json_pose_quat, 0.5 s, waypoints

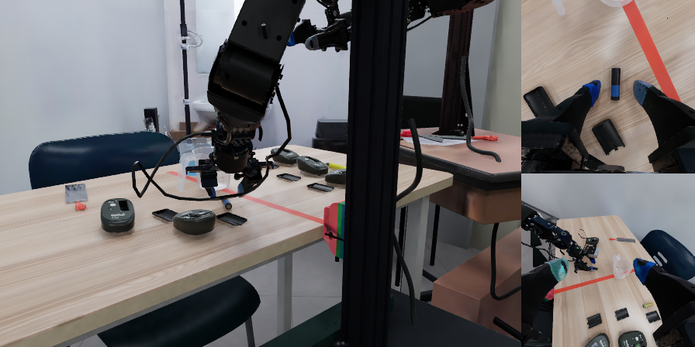R 275 -110 324, 32 90 -29, 95 -31 9, 91. L 286 74 25, 51 -28 -82, -46 -89 1, 46. Camera -405 620 289, 71 -66 -24, -68 -73 0
{"right": {"position": [0.275, -0.110, 0.324], "rotation": [0.319, -0.636, -0.493, -0.501], "gripper": 0.091}, "left": {"position": [0.286, 0.074, 0.025], "rotation": [0.078, 0.926, -0.226, 0.294], "gripper": 0.046}}

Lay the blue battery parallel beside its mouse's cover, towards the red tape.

{"left": {"position": [0.288, 0.076, 0.016], "rotation": [0.077, 0.925, -0.227, 0.296], "gripper": 0.045}}
